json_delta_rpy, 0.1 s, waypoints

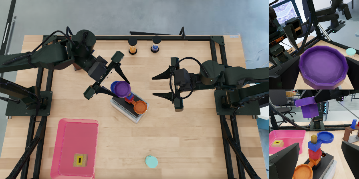R -5 -80 288, -1 97 -25, 100 1 0, 54. L -24 38 320, -56 -78 -30, -73 63 -28, 56. Camera -226 -8 932, 31 0 -95, 0 -100 -1

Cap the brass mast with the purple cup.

{"right": {"position": {"x": 0.0, "y": 0.2, "z": -0.4}, "rotation": {"roll": -0.1, "pitch": 0.1, "yaw": -0.1}, "grip": 0.69}, "left": {"position": {"x": 9.7, "y": -19.9, "z": -31.1}, "rotation": {"roll": 14.7, "pitch": 8.9, "yaw": 6.4}, "grip": 0.19}}
